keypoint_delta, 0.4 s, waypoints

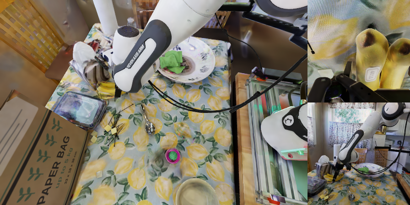R -183 624 392, -31 95 -3, 3 -2 -100, 88. Camera 638, 0 89 45, 100 -1 0

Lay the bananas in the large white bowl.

R494504499500498508503503499
